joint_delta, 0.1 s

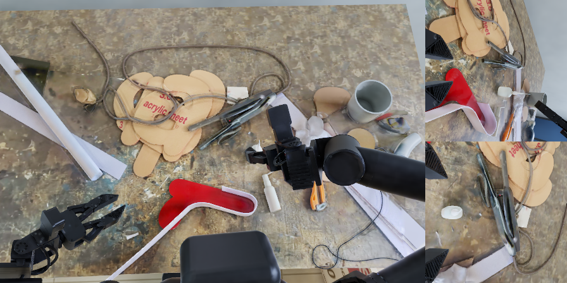R joints 72 -117 -76 -135 -143 27 -63, 412 -132 187, 48 14 -87, 28 -96 0, 90. L joints 62 30 57 -147 39 21 -56, 259 272 176, 54 -70 -47, -79 -61 0, 29. Camera 66 7 1168, 35 1 -94, -1 -100 -1

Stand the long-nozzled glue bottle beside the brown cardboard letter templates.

R499500500500500500499501 L500500500500500500500501
